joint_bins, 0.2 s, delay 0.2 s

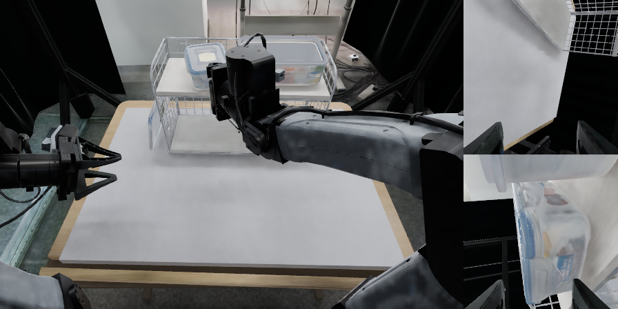R joints 33 88 55 21 10 93, 420 11 246, 90 38 -20, -19 -7 -98, 48. L joints 32 84 52 -66 63 9, 258 214 147, 41 -79 -45, 22 -39 89, 54. Camera -72 -27 565, 66 1 -75, 1 -100 0

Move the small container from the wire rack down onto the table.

127 134 131 131 127 128 126 128 129 129 126 128 129 140
